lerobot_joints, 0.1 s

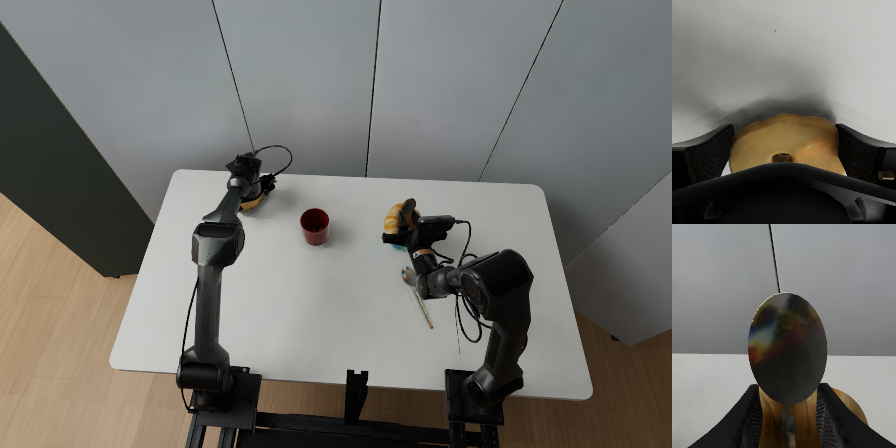R joints 32 112 -32 20 -64 1, 416 -150 156, 96 18 -21, 16 -98 -12, 30. L joints 0 147 -124 11 61 -49, 548 306 21, 19 16 -97, -66 75 -1, 91. Camera -153 8 1054, 51 3 -86, 3 -100 -1
{"right_j1.pos": 31.9, "right_j2.pos": 111.8, "right_j3.pos": -32.4, "right_j4.pos": 20.0, "right_j5.pos": -63.9, "right_j6.pos": 0.5, "right_grip.pos": 30, "left_j1.pos": -0.5, "left_j2.pos": 146.7, "left_j3.pos": -124.4, "left_j4.pos": 10.9, "left_j5.pos": 61.1, "left_j6.pos": -49.3, "left_grip.pos": 91}

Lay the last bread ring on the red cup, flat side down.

{"right_j1.pos": 31.8, "right_j2.pos": 112.0, "right_j3.pos": -32.4, "right_j4.pos": 20.0, "right_j5.pos": -64.1, "right_j6.pos": 0.6, "right_grip.pos": 45, "left_j1.pos": -0.5, "left_j2.pos": 146.7, "left_j3.pos": -124.4, "left_j4.pos": 10.9, "left_j5.pos": 61.1, "left_j6.pos": -49.3, "left_grip.pos": 86}
